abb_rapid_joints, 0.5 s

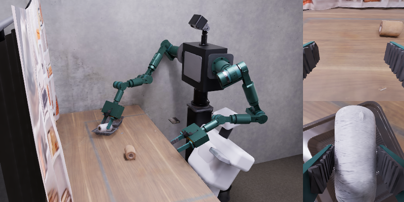R joints -45 101 90 -46 -2 56 -8, 653 -33 63, 52 29 -81, 49 -87 0, 51. L joints 117 99 -91 -120 27 28 -23, 355 464 115, 92 0 -38, 0 -100 1, 80. Camera 943 1678 866, -32 -88 -34, -94 34 0
T_ROB_R: MoveAbsJ [-44.7,100.7,90.1,-46.2,-2.3,55.7,-8.1], vmax, fine, tool0;
T_ROB_R: g_MoveTo 50.8;
T_ROB_L: MoveAbsJ [116.7,98.6,-90.6,-120.4,27.2,27.5,-23.0], vmax, fine, tool0;
T_ROB_L: g_MoveTo 80.0;

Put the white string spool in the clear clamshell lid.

T_ROB_R: MoveAbsJ [-45.3,100.6,90.3,-43.4,-2.1,51.7,-8.4], vmax, fine, tool0;
T_ROB_R: g_MoveTo 40.2;
T_ROB_L: MoveAbsJ [116.8,99.0,-90.5,-120.3,27.5,27.3,-22.9], vmax, fine, tool0;
